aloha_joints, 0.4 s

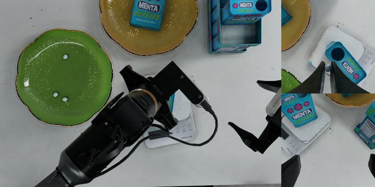R joints -20 73 -40 47 59 -97, 257 -240 158, 37 52 -77, 80 -60 -2, 99. L joints -47 109 -95 -3 61 4, 297 -50 159, 19 -24 -95, -78 -63 1, 7. Camera 288 -29 805, 0 2 -100, -4 -100 -2
[-0.823, 1.910, -1.667, -0.045, 1.071, 0.070, 0.07, -0.345, 1.266, -0.696, 0.816, 1.023, -1.697, 0.99]

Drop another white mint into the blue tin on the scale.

[-0.856, 1.927, -1.680, -0.028, 1.028, 0.040, 0.04, -0.345, 1.266, -0.696, 0.816, 1.023, -1.697, 1.00]
